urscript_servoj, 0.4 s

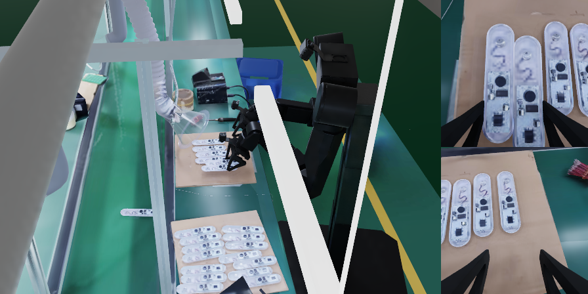R joints 12 16 4 -116 -13 -5 57, 350 -240 57, 70 5 -71, 9 -100 1, 59. L joints 7 12 -49 88 -22 61 -79, 351 -39 34, 55 12 -83, 22 -98 0, 66. Camera 163 1561 1213, 11 -82 -56, -99 -14 0
servoj([0.2166, 0.2737, 0.0629, -2.0185, -0.2313, -0.0852, 0.9930]) # right
rq_move(105) # right
servoj([0.1240, 0.2046, -0.8638, 1.5275, -0.3913, 1.0621, -1.3797]) # left
rq_move(87) # left

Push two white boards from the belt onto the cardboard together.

rq_move(101) # right
servoj([0.1134, 0.2004, -0.8708, 1.4905, -0.2963, 1.0713, -1.2651]) # left
rq_move(117) # left
